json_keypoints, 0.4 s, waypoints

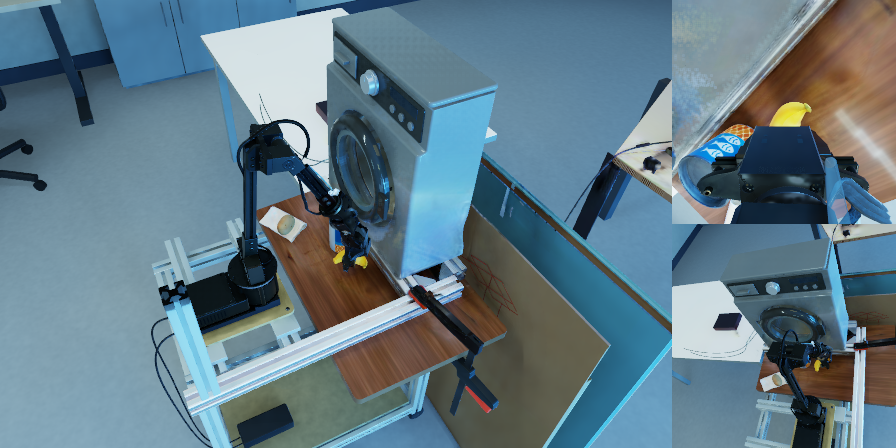R 232 17 61, 21 28 -94, -65 -68 -34, 27. Camera -124 -689 934, 29 65 -70, 91 -42 -1
{"arm": {"points": [207.5, -16.5, 173.5, 247.5, 32.5, 68.9, 217.1, 0.6, 52.8]}}

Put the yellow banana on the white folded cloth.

{"arm": {"points": [150.5, 118.8, 198.3, 164.5, 150.2, 82.9, 156.4, 132.3, 78.8]}}
